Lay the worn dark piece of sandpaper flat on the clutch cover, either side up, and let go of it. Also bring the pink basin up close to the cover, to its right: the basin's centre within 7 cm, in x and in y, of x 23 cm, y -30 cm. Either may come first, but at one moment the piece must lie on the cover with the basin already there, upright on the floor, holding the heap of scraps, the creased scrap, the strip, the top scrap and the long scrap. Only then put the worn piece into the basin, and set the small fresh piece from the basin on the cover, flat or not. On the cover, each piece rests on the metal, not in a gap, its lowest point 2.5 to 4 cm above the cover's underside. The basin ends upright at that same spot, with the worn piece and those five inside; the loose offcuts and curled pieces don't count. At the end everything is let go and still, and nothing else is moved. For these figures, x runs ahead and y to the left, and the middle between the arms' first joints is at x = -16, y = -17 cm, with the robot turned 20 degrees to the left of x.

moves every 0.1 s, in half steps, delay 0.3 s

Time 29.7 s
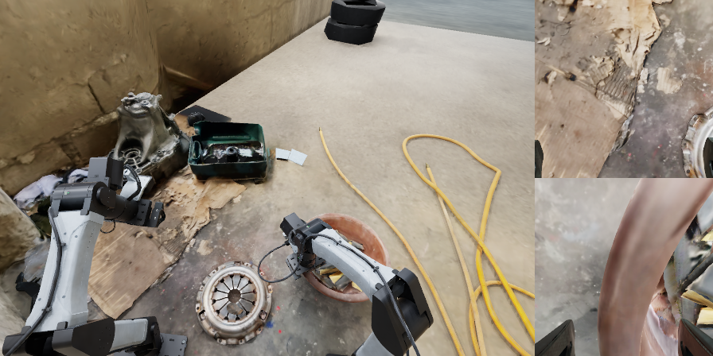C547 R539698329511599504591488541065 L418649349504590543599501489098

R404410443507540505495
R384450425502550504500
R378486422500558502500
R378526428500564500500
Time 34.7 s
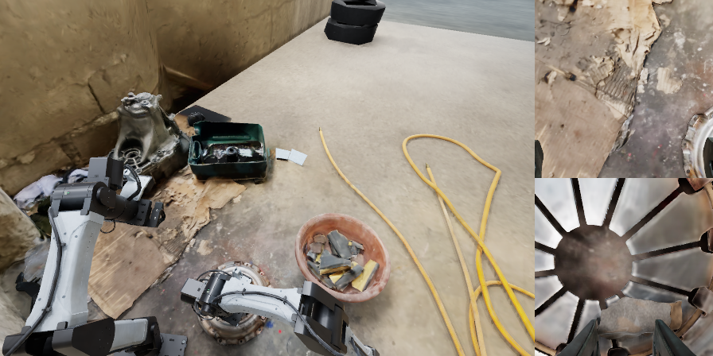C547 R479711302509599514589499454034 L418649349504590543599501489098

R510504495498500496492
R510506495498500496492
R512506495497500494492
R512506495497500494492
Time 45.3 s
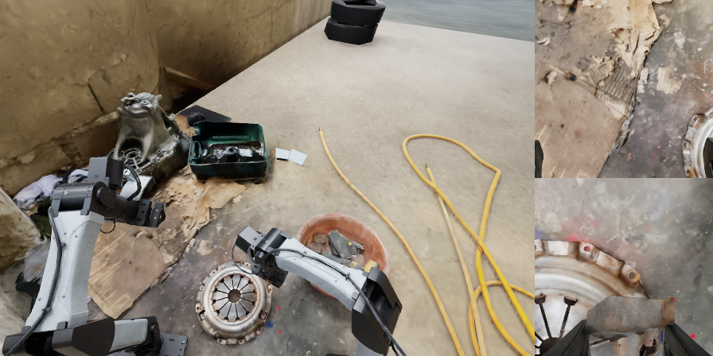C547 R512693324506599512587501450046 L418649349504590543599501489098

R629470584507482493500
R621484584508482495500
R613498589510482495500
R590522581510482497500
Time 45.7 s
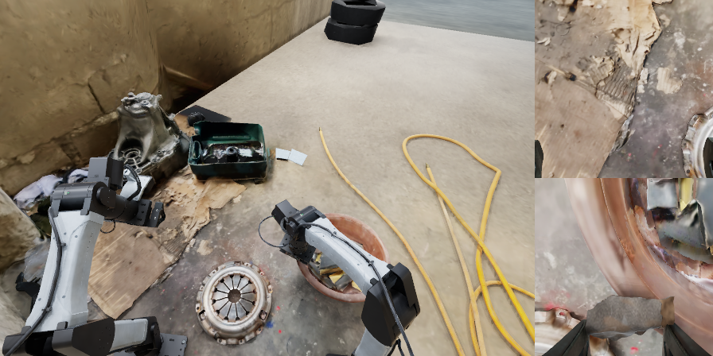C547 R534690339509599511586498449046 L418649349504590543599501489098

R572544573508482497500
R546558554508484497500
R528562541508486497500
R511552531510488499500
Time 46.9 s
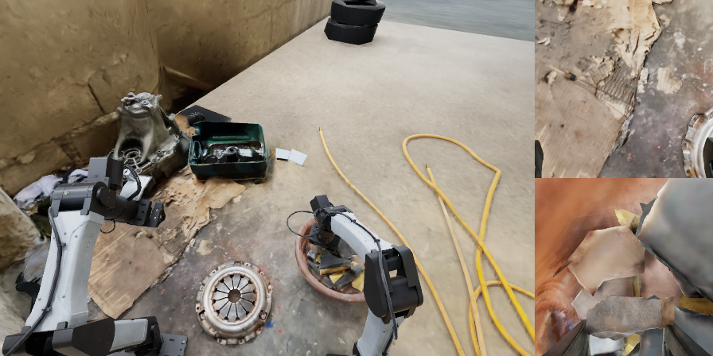C547 R560708357511598514589497454046 L418649349504590543599501489098

R500492504
R500492504
R500492504
R500492504
R500492504
R500492504
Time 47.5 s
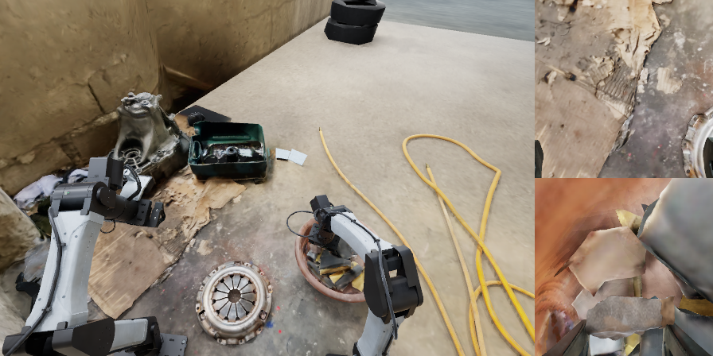C547 R560708357511598514589497455046 L418649349504590543599501489098

R500492504
R498492504
R498492504
R501492506
R500494504
R500496502
hold
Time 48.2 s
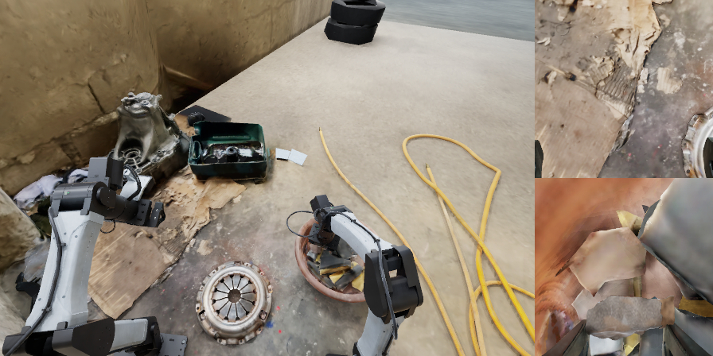C547 R560708357511598515589497455046 L418649349504590543599501489098

hold
R500506500
R500516500
R500526500
R502536496
R501538492496500500506
R501534490
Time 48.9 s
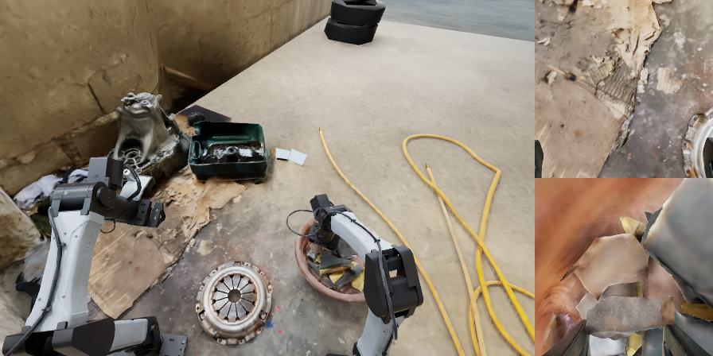C547 R560707358511598517589498455045 L418649349504590543599501489098

R501528492494500501506
R500500500500500500506
R500500500
R500500500500500500506
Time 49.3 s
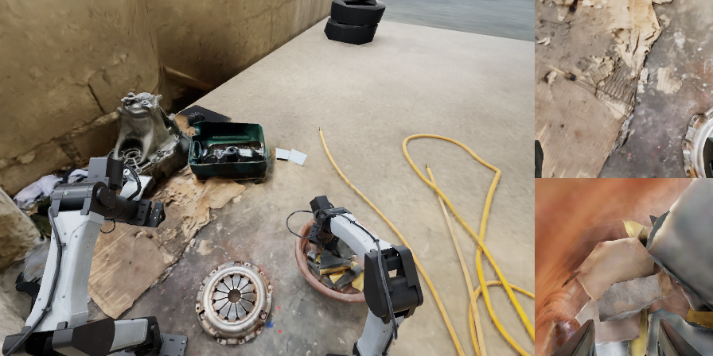C547 R559709359510598518589499455039 L418649349504590543599501489098

hold
R500502500500500500506
hold
R500502498500500500506
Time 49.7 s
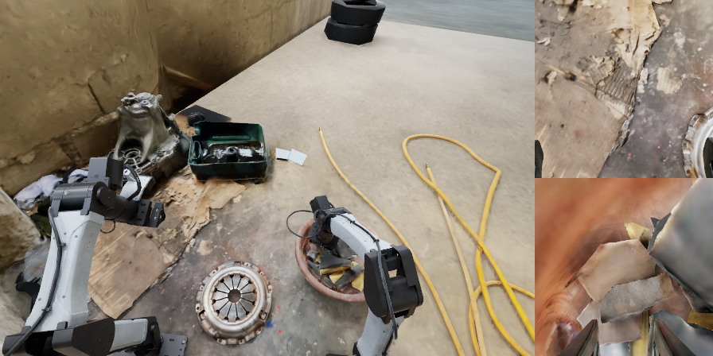C547 R559709359510598519589499455034 L418649349504590543599501489098

hold
R500502498500500500506
hold
R500502498498500500506
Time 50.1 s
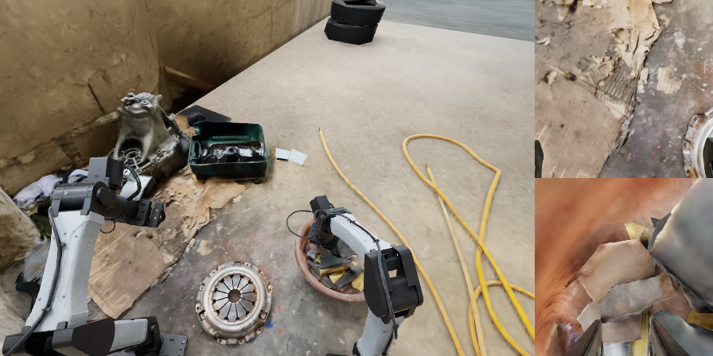C547 R559709359510598519589499455030 L418649349504590543599501489098

hold
R502502498498500500506
hold
R500502498498500500506
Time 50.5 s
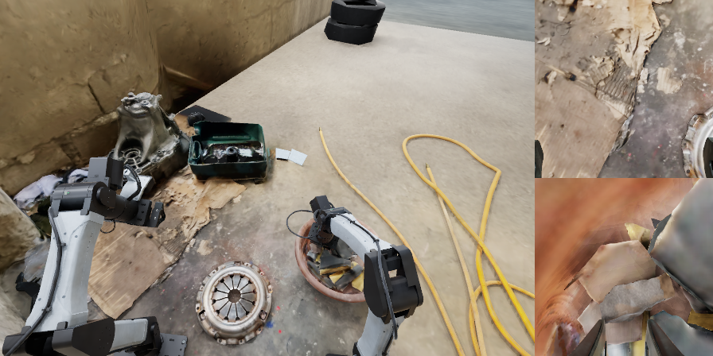C547 R559709359510598519589499455026 L418649349504590543599501489098

hold
R500502498500500500506
hold
R500502500500500500506
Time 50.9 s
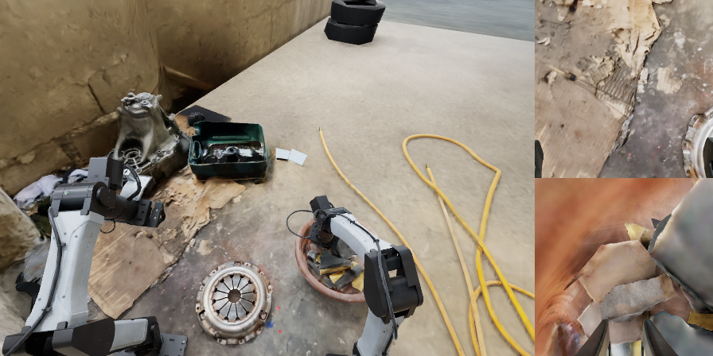C547 R559709359510598519589499455021 L418649349504590543599501489098

hold
R500502498500500500506
hold
R500502498500500500506
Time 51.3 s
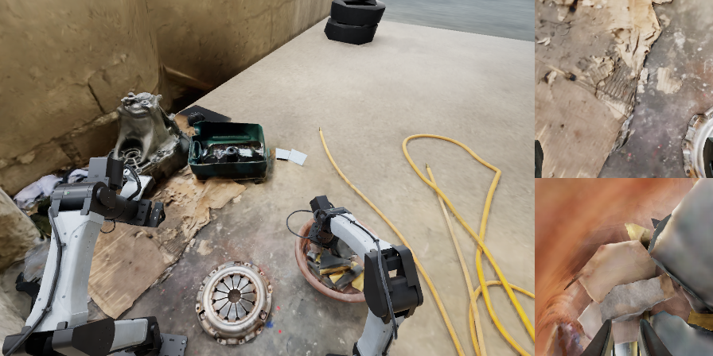C547 R559709359510598519589499455017 L418649349504590543599501489098

hold
R500502498498500500506
hold
R500500498500500500506
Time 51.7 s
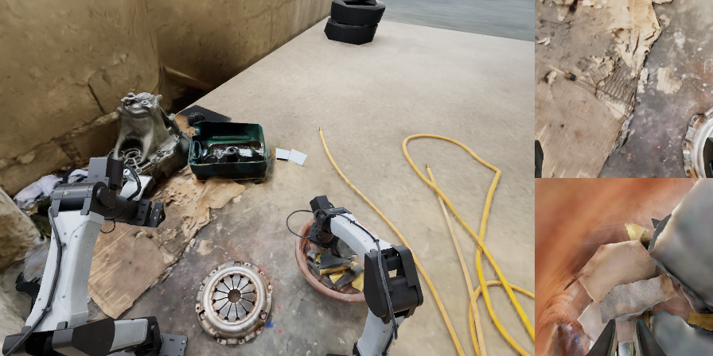C547 R559709359510598519589499455012 L418649349504590543599501489098

hold
R500500500500500500506
hold
R500500500500500500506
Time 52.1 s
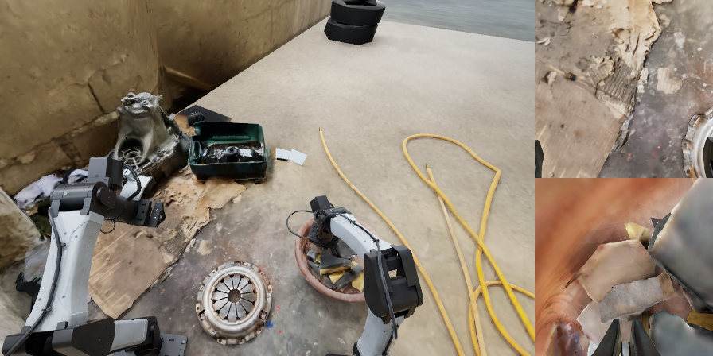C547 R559709359510598519589499455008 L418649349504590543599501489098

hold
R500500500500500500506
hold
R500500500500500500506
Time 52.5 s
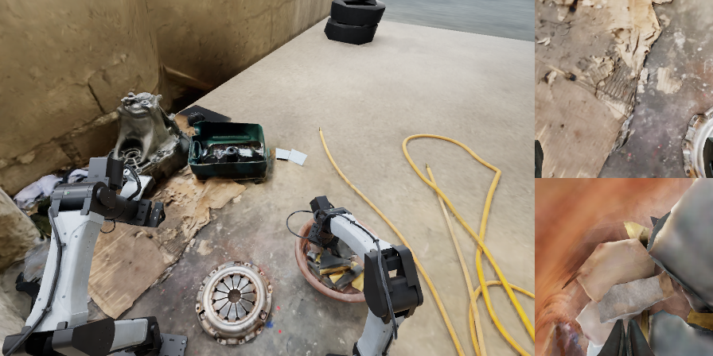C547 R559709359510598519589499455003 L418649349504590543599501489098

hold
R500500500500500500506
hold
R502484500500500500533
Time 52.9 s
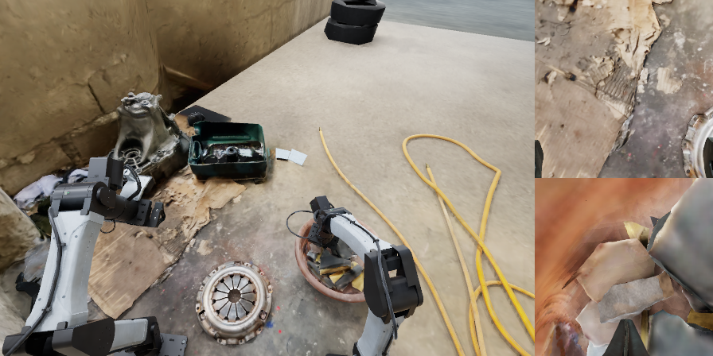C547 R559709359510598519589499455000 L418649349504590543599501489098

R502468500500500500533
R522434498502506498520
R540402496506512497500
R583398486510518495500
R618410474507522493500
R631456465503522492500
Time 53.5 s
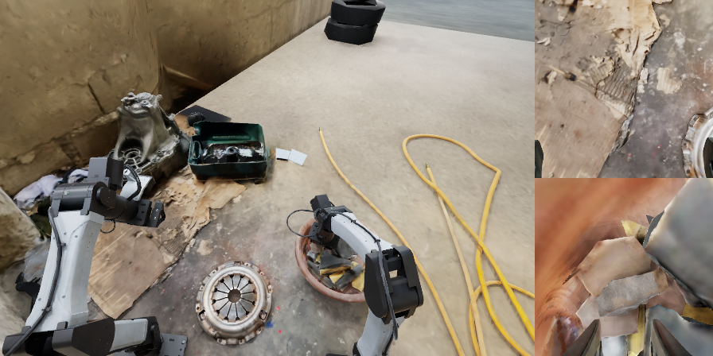C547 R560706358511598518589499454032 L418649349504590543599501489098

R627494463501518492500
R597530466499510492500
R574544479501506494500
R548542499506502495500
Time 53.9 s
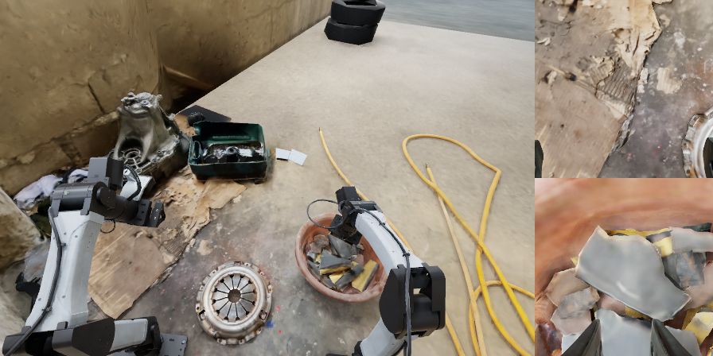C547 R575693357514596523583501444032 L418649349504590543599501489098

R531536511510500495500
R518522516510498497500
R512514517508498497500
R508504515508498497500
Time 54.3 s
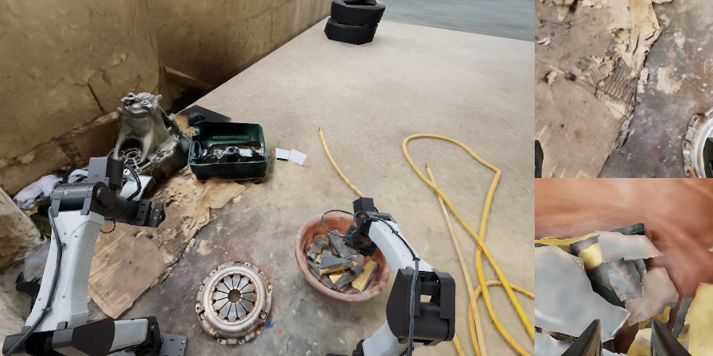C547 R589701349518597517578497438032 L418649349504590543599501489098

R507502511
R507504505
R505502506
R504500504
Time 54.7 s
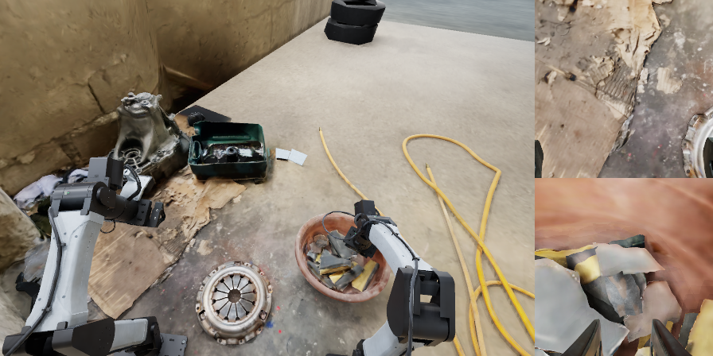C547 R591703351518596520579498438032 L418649349504590543599501489098

R504500504
R504500502
hold
hold
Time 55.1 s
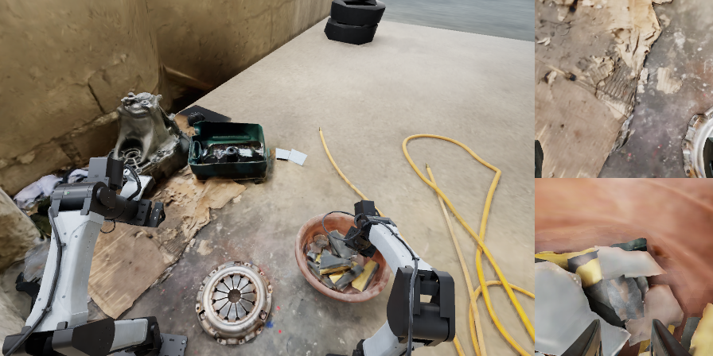C547 R591703351519596521579498438032 L418649349504590543599501489098

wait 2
R502512504
R505522506
R507536509
R507546511498502500500
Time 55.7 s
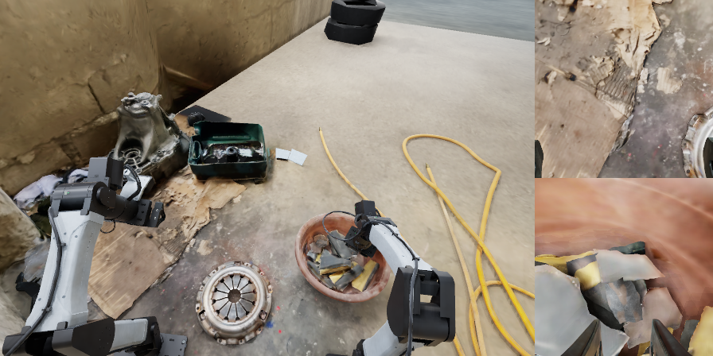C547 R591703352519596522579498438032 L418649349504590543599501489098

R505550510
R503548508
R501534506
R501524506
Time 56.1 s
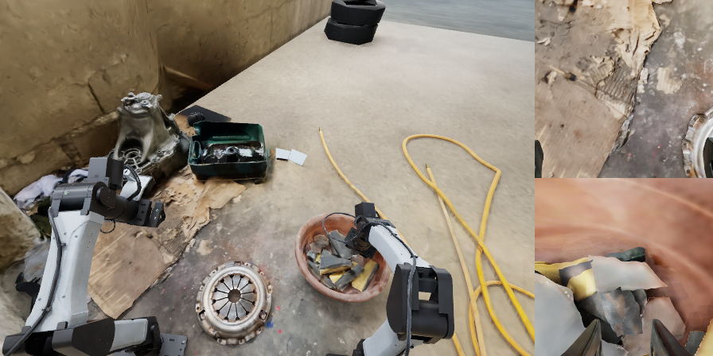C547 R592707352519596522579498438032 L418649349504590543599501489098

R499518506
R498516504
R498514502
R498514500
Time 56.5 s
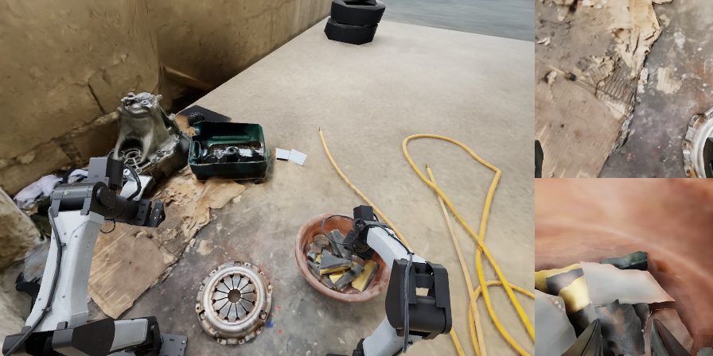C547 R593711352520596522578498438032 L418649349504590543599501489098

R498514500
R498514498
R496510498
R496506498
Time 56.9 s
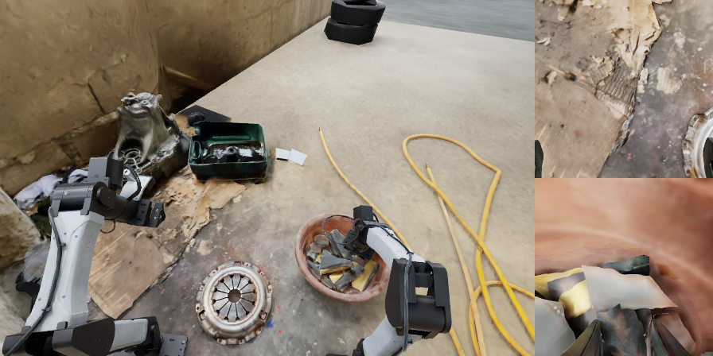C547 R593711353520595522578498438032 L418649349504590543599501489098

R496506498
R496504496
R496504496
R496504496
R498504496
R498504496
R498502496
R498502496
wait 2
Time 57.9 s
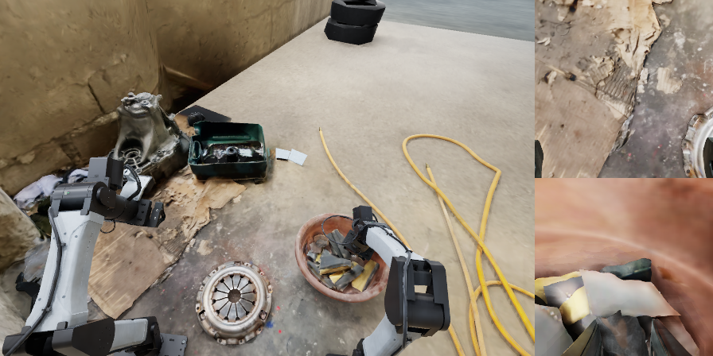C547 R593712353520595522578498438032 L418649349504590543599501489098

R498502500500500502495
R498502500500500500495
R498500500500500500492
R500498500500500500492
R498498500500500502492
R498498500500500502492
R498498502500500502495
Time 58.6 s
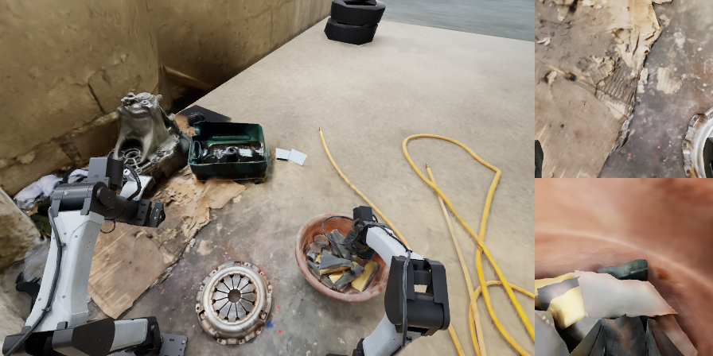C547 R593713353521596521578497437026 L418649349504590543599501489098

R498498502502500502495
R498498502502500502506
R498498502
hold
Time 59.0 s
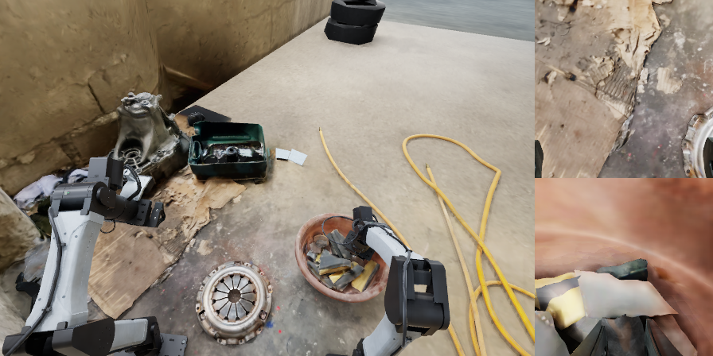C547 R593713353521596521578497437025 L418649349504590543599501489098

hold
R496480500
R496464498500498500500
R475426494502486498500
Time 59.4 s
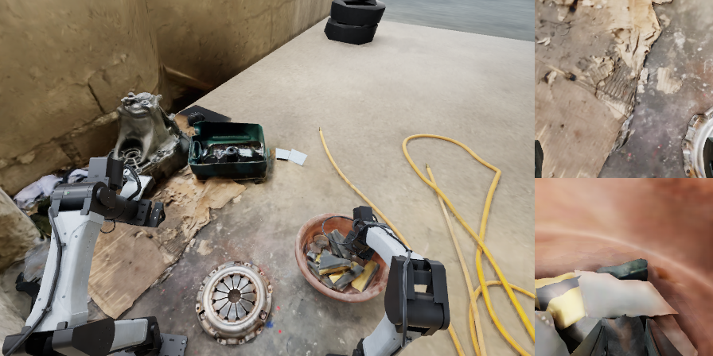C547 R593713353520596521578497437025 L418649349504590543599501489098

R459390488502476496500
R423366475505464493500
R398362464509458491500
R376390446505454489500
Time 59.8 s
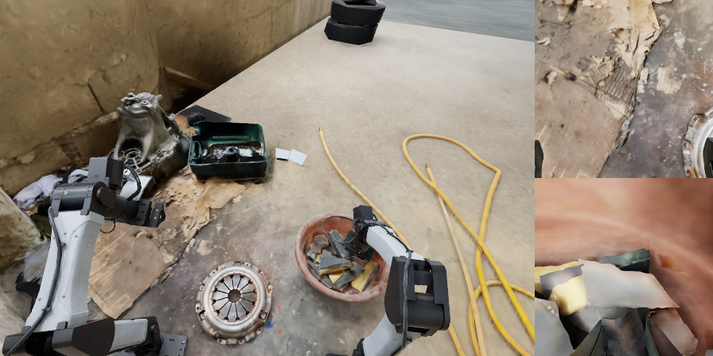C547 R591711351517597519579498439025 L418649349504590543599501489098

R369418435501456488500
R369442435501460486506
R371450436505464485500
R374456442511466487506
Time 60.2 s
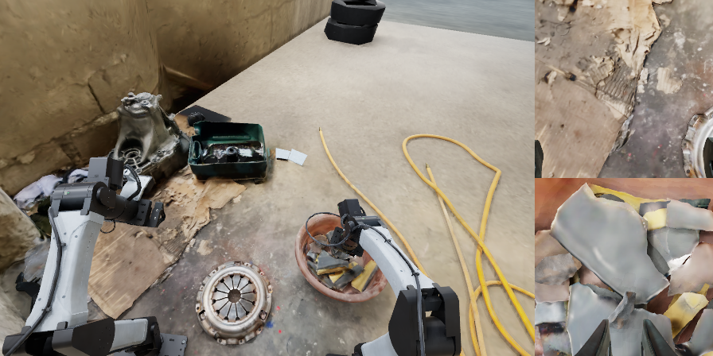C547 R571694346511596525592500460021 L418649349504590543599501489098

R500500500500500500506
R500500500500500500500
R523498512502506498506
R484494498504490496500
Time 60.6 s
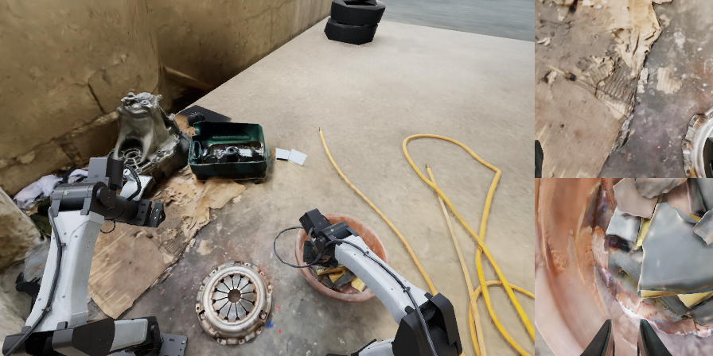C547 R546691334507597523599497485016 L418649349504590543599501489098

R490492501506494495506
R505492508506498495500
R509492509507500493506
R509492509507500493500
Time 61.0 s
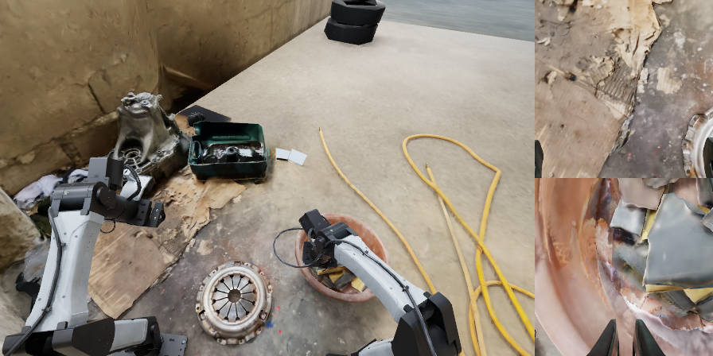C547 R547692334505598520599498483012 L418649349504590543599501489098

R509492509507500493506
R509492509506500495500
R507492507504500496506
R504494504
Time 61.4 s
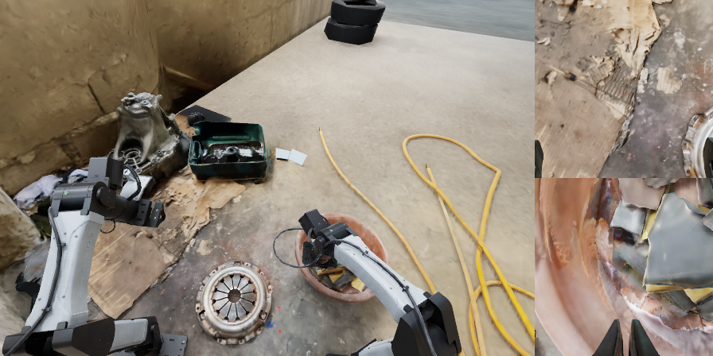C547 R547692334505598520599498483008 L418649349504590543599501489098

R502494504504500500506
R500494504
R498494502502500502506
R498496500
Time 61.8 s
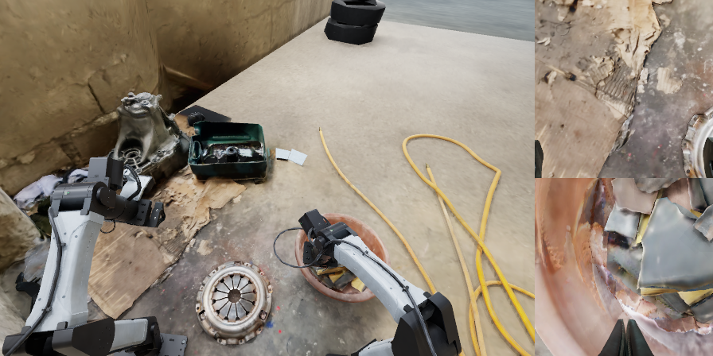C547 R548692335508597522598496483003 L418649349504590543599501489098

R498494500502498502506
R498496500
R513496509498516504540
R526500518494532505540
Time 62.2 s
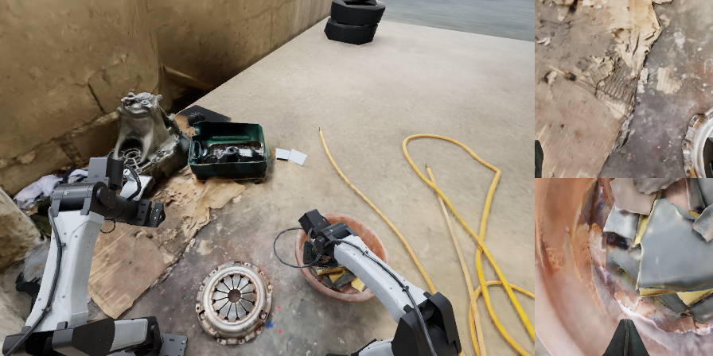C547 R548692335508597522598495483000 L418649349504590543599501489098

R543502528491556509524
R554508535487572511500
R559516530483580512500
R557518528481584514500
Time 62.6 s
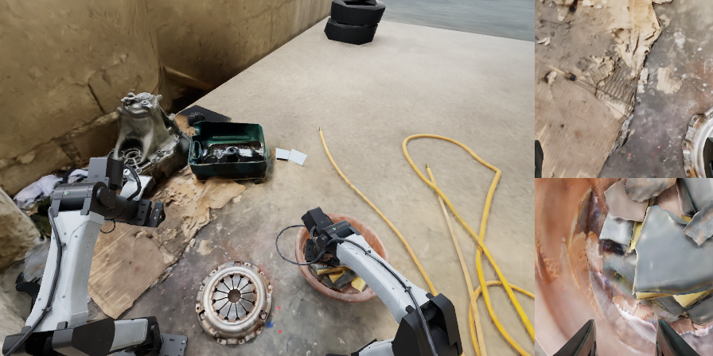C547 R551690337509597523597497476038 L418649349504590543599501489098

R553522525481582516500
R553526525481578516500
R544532516483554512500
R533534513487532509500
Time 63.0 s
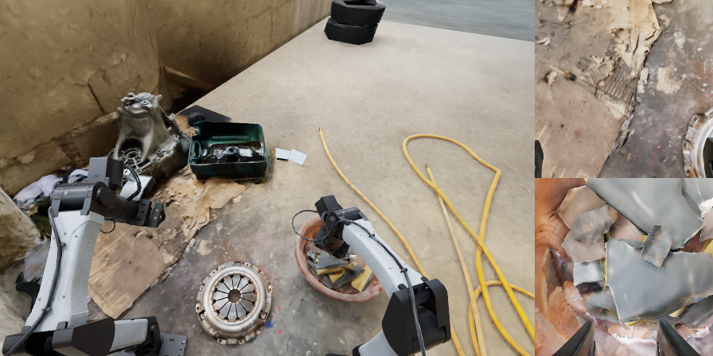C547 R561690344512598515581500441039 L418649349504590543599501489098

R517530504489516507500
R506526503493508507500
R500520502494506505500
R496518502494504505500
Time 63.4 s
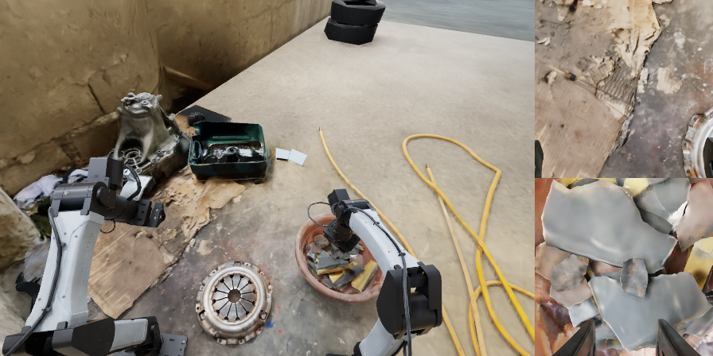C547 R570693348511599508563499422039 L418649349504590543599501489098

R496516500494504505500
R496518498494504505500
R496516498494504505500
R496516498494504505500
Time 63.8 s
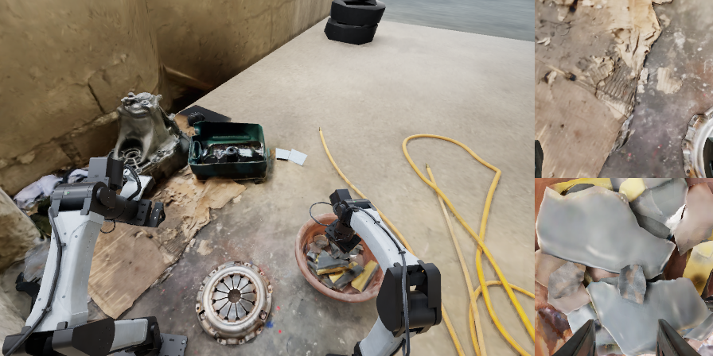C547 R570694348510599507562499421039 L418649349504590543599501489098

R498516498494504503500
R498510498
R498504498
hold
hold
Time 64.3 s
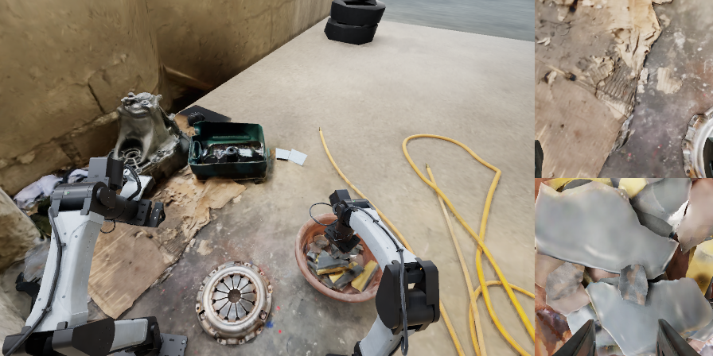C547 R570696348509599505561499421039 L418649349504590543599501489098

hold
R506512499500496500500
R510526499500494500500
R512542499500492500500
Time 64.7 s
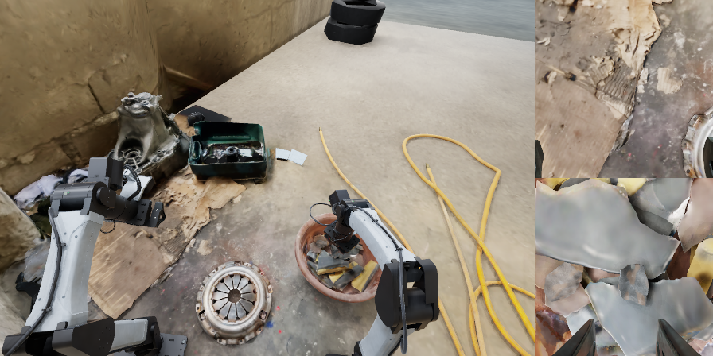C547 R570696348509599505560499420039 L418649349504590543599501489098

R512554497498490500500
R506552501500492500500
R503550506502492500500
R501538506502494500500
R501528506502494500500
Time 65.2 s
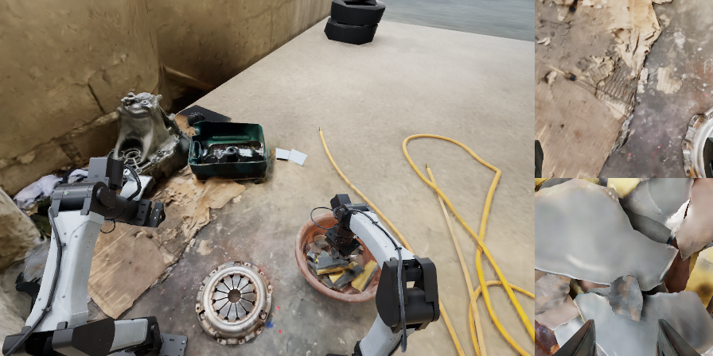C547 R572702347509600504561498421039 L418649349504590543599501489098

R500516504
R500512502
R500510498
R502510496
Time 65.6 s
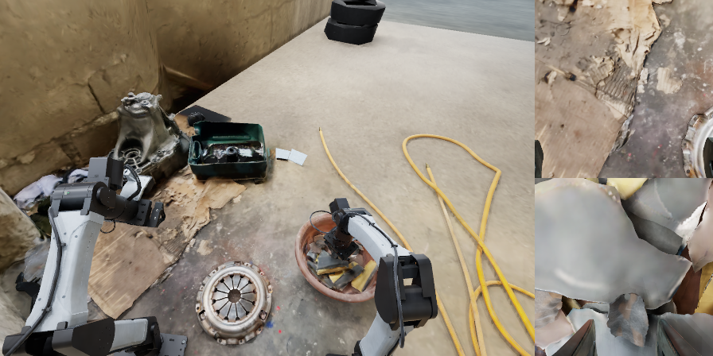C547 R572707348508600505561499421039 L418649349504590543599501489098

R501510494
R501508494
R501508494
R500504498
